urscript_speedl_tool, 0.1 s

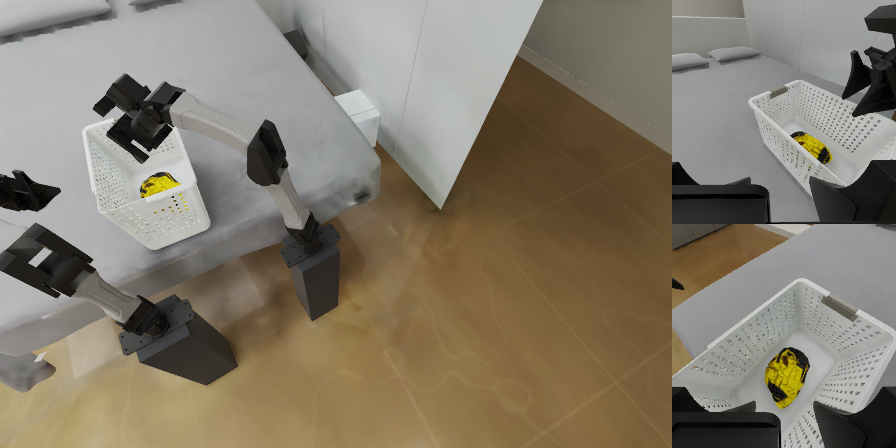R -510 681 653, -69 69 23, 32 0 95, 72. L -731 670 513, 23 35 91, 97 -2 -24, 74. Camera 962, 1 85 53, 100 -1 0

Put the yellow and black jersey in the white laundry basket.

speedl(in_tool([0.000, 0.000, 0.000, 0.00, 0.00, 0.00]), a=5) # right
rq_move(2) # right
speedl(in_tool([0.000, 0.000, 0.000, 0.00, 0.00, 0.00]), a=5) # left
rq_move(0) # left
